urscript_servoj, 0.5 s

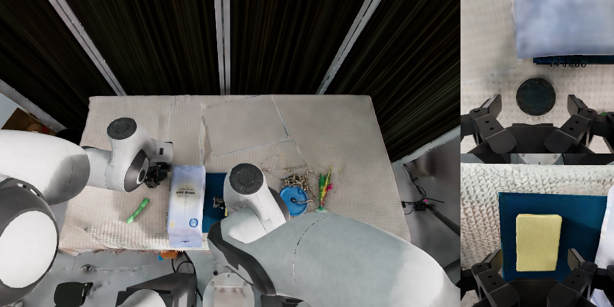R joints 32 4 3 -155 2 161 164, 336 -9 74, 2 3 -100, -9 100 3, 85. L joints 21 18 -15 -146 14 162 35, 448 278 27, 0 0 -100, -100 -5 0, 85. Camera 185 6 879, 38 2 -93, 6 -100 1
servoj([0.5648, 0.0708, 0.0498, -2.7132, 0.0336, 2.8136, 2.8574]) # right
rq_move(1) # right
servoj([0.3642, 0.3083, -0.2583, -2.5446, 0.2505, 2.8302, 0.6191]) # left
rq_move(0) # left

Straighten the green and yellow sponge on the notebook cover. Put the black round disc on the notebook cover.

servoj([1.1301, 0.0790, -0.4766, -2.7005, 0.1117, 2.7689, 2.8876]) # right
servoj([0.3638, 0.3007, -0.2596, -2.5488, 0.2488, 2.8285, 0.6196]) # left
